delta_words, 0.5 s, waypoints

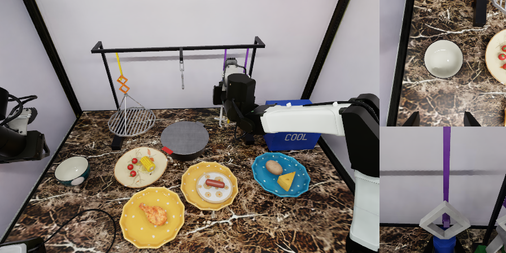R 116 374 672, -5 6 100, 100 1 5, 18. L -422 426 397, -6 87 50, 99 0 11, 46. Camera 659, -1 65 76, 100 2 0

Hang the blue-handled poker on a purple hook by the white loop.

R down 9 away 6 tipaway 0 close 7 L right 0 close 1
